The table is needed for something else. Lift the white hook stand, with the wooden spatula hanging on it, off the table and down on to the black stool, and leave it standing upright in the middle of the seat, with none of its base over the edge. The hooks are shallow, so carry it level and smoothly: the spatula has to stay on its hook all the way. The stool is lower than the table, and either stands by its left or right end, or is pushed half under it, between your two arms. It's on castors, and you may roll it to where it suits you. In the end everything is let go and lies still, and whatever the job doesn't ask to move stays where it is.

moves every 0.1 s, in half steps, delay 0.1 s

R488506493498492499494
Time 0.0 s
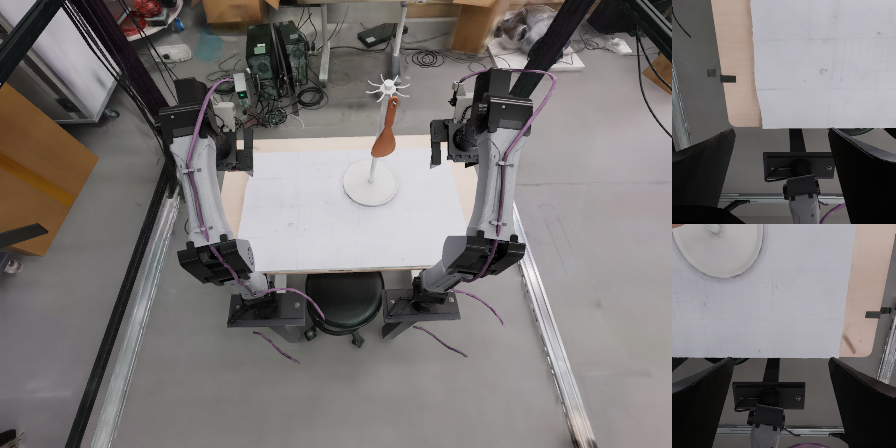C562 R573651374500588548600499502087 L435652371499589545600500502087

R478510486498484499494
R444524464494460499481
R416530443494440499484
R387536424496416498471
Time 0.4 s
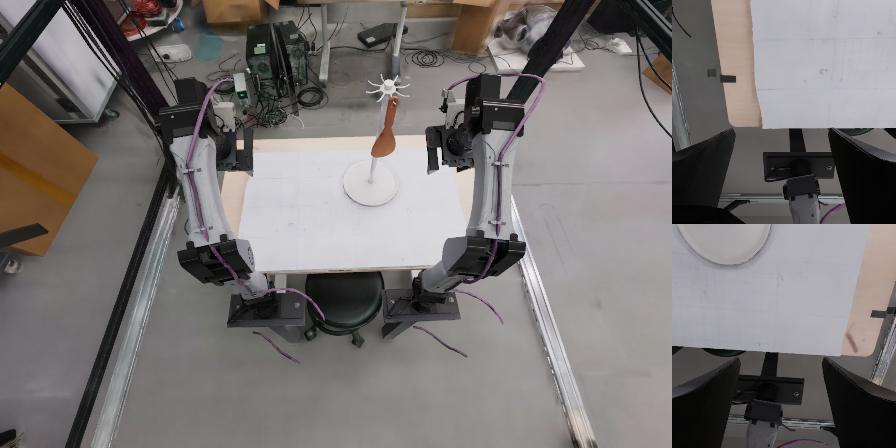C562 R566656370493590542599499517066 L435652371499589545600500502087

R372542413495402498479
R371550411495394496471
R377556411493390495482
R393558414493390490478
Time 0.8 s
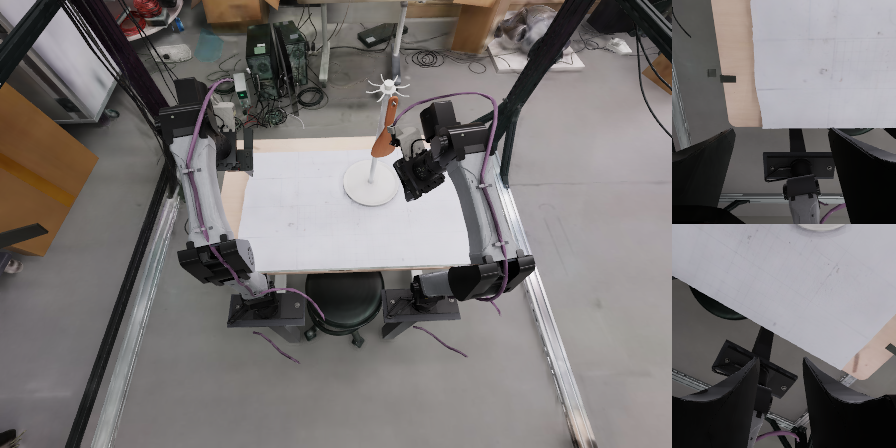C562 R545666354476594526575500567029 L435652371499589545600500502087

R403558418495390491488
R415558424498390490485
R424558423500390489491
R434558425503388488492
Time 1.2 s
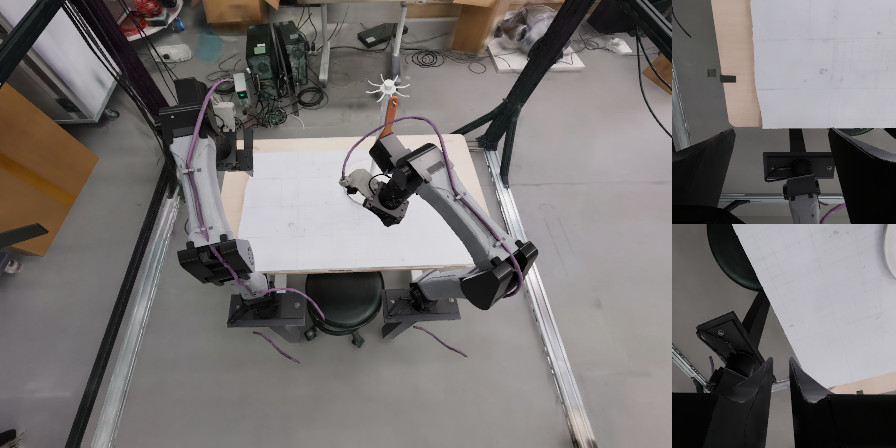C562 R530676340474597504523502597010 L435652371499589545600500502087

R442560429504388486500
R451562433506390485500
R457566438509390484500
R465570441512390483495
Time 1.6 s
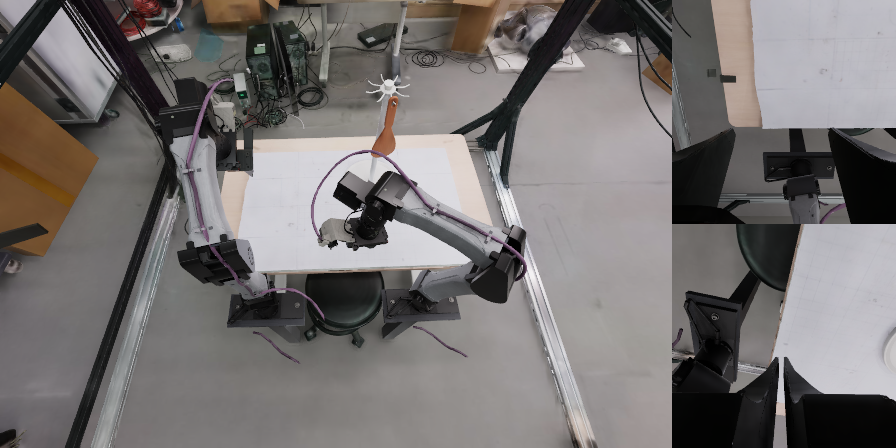C562 R521687327484598492462502593004 L435652371499589545600500502087

R470568443515388485495
R474574445519388486500
R475580448521388487500
R479604454520396489500
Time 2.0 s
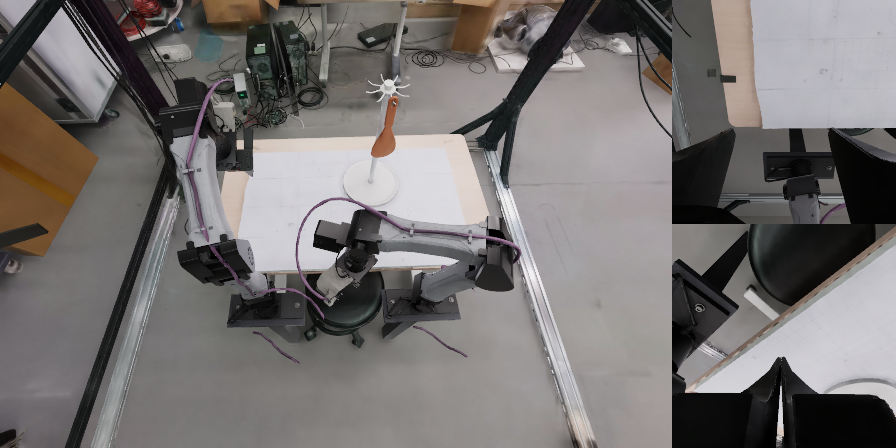C562 R516699316496600493416500554000 L435652371499589545600500502087

R482624462519404491500
R496636479515432491500
R505638493511456494500
R510638502507476494500
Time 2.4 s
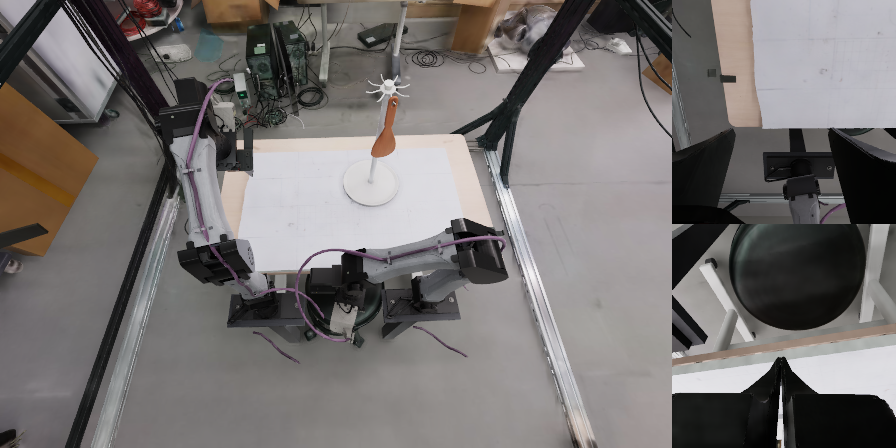C562 R512725311497600499401498516000 L435652371499589545600500502087

R514640502505484493500
R517640501503488493500
R522640501501490492500
R522638501501490492500
